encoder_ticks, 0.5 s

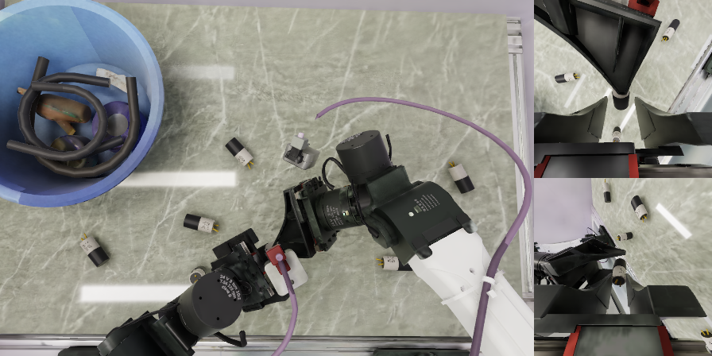R joints 28 106 82 -47 -54 14, 254 -8 166, -21 80 -56, 29 -49 -82, 27. L joints -48 77 51 -15 7 7, 233 21 142, 40 -64 -65, -85 -53 -1, 56. Camera 307 29 701, 10 -3 -99, 2 -100 3
2365,3257,2985,1510,1436,2204,27,1504,2923,2629,1875,2133,2130,56

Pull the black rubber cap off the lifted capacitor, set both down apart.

2365,3257,2984,1507,1441,2201,0,1504,2923,2629,1875,2134,2130,0
